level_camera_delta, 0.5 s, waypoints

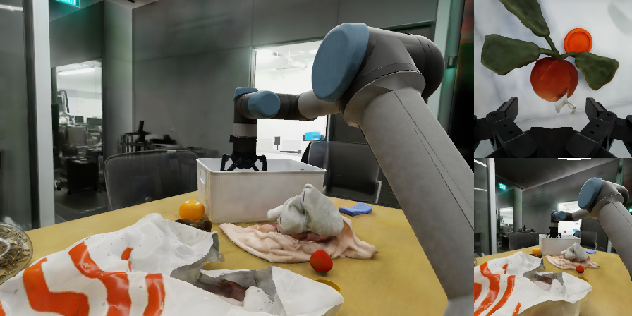R 28 202 950, 1 100 -1, 100 -1 8, 85. Camera 301, 1 12 99, 100 -4 0

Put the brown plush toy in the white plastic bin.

R462377430500564500501
